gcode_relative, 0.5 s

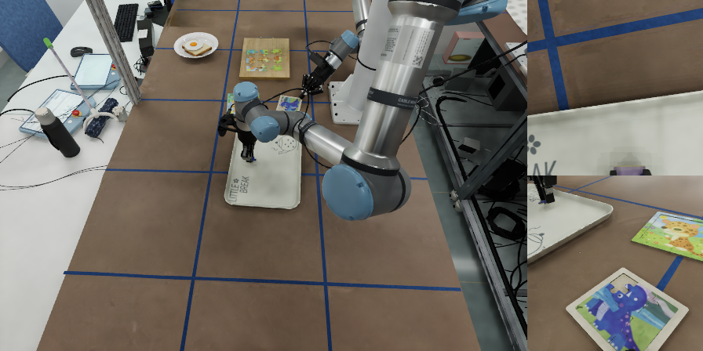R 247 -23 18, 64 42 -64, 55 -84 0, 0. L 461 340 32, 1 0 -100, -20 -98 0, 27. Camera 375 1115 984, 3 -59 -81, -100 -3 -1

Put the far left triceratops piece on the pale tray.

T1 G91 G1 X0.0 Y0.0 Z0.0 A0.0 B0.0 C0.0 S0.2
T2 G91 G1 X0.1 Y-0.6 Z-1.3 A0.0 B0.0 C0.0 S37.6
